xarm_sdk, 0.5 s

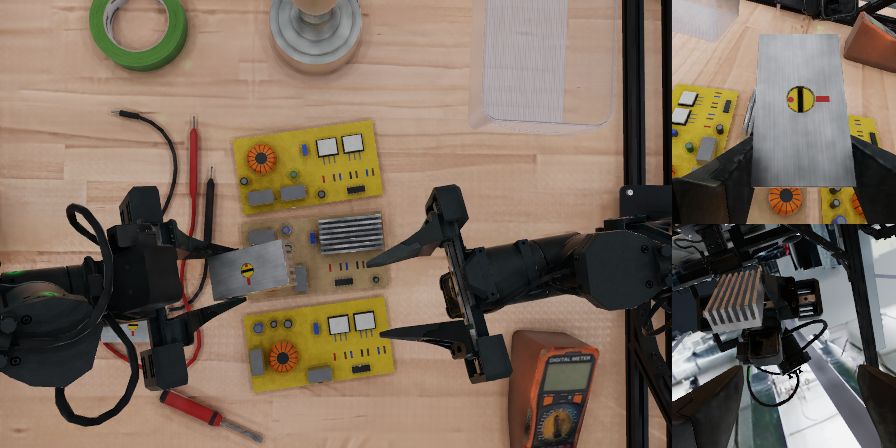R -56 -75 214, -18 98 5, -93 -18 32, 62. L -41 76 171, 10 -84 -53, -97 -20 14, 44. Camera -4 -11 704, 3 -4 -100, 1 -100 4
right.set_servo_cartesian([-55.8, -75.0, 214.3, 81.4, 71.3, -177.9])
right.set_gripper_position(658)
left.set_servo_cartesian([-41.3, 76.1, 171.4, 165.5, -56.7, -66.2])
left.set_gripper_position(471)

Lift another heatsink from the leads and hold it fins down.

right.set_servo_cartesian([-56.0, -75.0, 214.5, 81.3, 71.4, -178.0])
right.set_gripper_position(669)
left.set_servo_cartesian([-70.2, 40.3, 175.5, 136.8, -68.8, -37.3])
left.set_gripper_position(0)
